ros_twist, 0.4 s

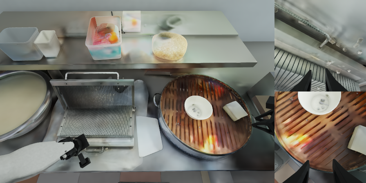R 379 -437 314, 36 36 -86, 70 -71 -1, 35. L 345 359 86, 32 10 -94, -53 84 -9, 20. Base. Camera 161 59 849, 57 0 -82, 1 -100 0

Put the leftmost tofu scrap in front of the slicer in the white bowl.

right_twist: {linear: {x: 0.000, y: 0.000, z: 0.000}, angular: {x: 0.00, y: 0.00, z: 0.00}}
right_gripper: {position: 0.036}
left_twist: {linear: {x: -0.032, y: 0.105, z: -0.029}, angular: {x: 0.10, y: -0.09, z: -0.17}}
left_gripper: {position: 0.020}
cmd_vel: {linear: {x: 0.000, y: 0.000}, angular: {z: 0.000}}
